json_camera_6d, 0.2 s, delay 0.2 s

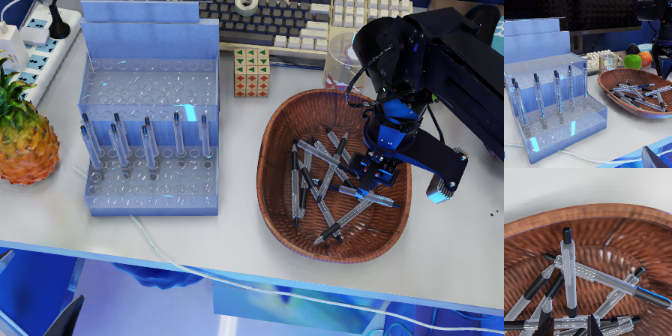R 164 11 761, -4 56 83, -48 71 -51, 21. L -216 115 560, 52 -69 50, 85 46 -25, 88. Camera 724, 4 -55 -83
{"right": {"position": [0.164, 0.011, 0.761], "rotation": [0.875, 0.418, -0.245, -0.483, 0.714, -0.507], "gripper": 0.021}, "left": {"position": [-0.216, 0.115, 0.560], "rotation": [0.053, -0.559, -0.827, 0.853, 0.457, -0.254], "gripper": 0.088}}

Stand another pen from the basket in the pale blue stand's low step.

{"right": {"position": [0.174, 0.033, 0.794], "rotation": [0.875, 0.426, -0.232, -0.483, 0.723, -0.494], "gripper": 0.021}, "left": {"position": [-0.216, 0.115, 0.560], "rotation": [0.054, -0.558, -0.828, 0.852, 0.457, -0.253], "gripper": 0.088}}
